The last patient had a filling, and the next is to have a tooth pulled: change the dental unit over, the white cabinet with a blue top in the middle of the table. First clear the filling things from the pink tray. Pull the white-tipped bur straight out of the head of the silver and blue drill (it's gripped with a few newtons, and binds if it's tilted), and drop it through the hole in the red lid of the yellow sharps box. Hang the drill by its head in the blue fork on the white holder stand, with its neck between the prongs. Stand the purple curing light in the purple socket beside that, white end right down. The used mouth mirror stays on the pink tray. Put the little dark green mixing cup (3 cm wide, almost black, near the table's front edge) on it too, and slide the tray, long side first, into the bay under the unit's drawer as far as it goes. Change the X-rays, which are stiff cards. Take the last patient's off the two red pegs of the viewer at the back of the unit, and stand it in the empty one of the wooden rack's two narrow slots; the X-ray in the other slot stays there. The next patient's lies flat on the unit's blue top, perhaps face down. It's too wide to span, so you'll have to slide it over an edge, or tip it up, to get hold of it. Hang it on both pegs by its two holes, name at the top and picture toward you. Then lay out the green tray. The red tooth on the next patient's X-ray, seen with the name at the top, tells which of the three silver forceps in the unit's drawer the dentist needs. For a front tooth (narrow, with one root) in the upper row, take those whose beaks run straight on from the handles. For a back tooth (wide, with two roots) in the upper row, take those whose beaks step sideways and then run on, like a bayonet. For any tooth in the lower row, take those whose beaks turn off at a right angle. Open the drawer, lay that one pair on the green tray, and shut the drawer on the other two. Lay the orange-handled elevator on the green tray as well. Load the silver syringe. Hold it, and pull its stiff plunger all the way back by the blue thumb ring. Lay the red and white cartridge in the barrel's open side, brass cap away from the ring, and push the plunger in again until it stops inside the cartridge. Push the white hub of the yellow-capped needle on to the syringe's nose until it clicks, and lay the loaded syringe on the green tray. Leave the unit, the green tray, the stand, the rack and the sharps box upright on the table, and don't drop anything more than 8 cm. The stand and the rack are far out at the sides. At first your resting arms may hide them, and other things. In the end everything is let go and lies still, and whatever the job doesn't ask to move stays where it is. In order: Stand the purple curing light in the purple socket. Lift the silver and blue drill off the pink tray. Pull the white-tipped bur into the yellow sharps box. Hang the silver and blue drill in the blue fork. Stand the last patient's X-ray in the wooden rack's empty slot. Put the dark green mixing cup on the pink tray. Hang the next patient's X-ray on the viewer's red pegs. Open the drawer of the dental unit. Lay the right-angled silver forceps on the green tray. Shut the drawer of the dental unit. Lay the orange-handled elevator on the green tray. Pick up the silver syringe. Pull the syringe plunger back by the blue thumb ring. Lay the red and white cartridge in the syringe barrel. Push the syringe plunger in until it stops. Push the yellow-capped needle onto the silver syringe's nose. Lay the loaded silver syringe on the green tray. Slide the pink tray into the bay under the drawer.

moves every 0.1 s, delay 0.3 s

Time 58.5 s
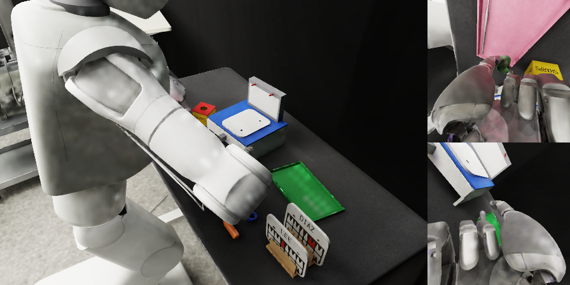C539 R528682453537508593491401511023e506609353 L462691519502599484596503529026e364609535

hold
hold
hold
hold
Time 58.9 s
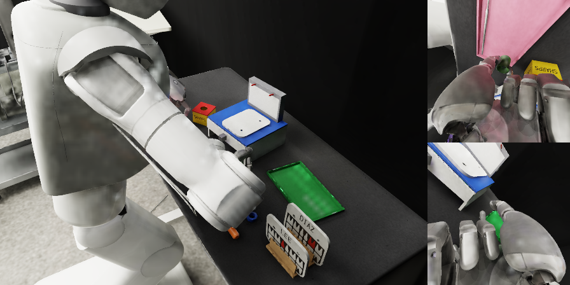C539 R526683454543506590502400506023e503612352 L462691520502599485596503529026e365608536

hold
hold
L501510501501500500490
L501520501
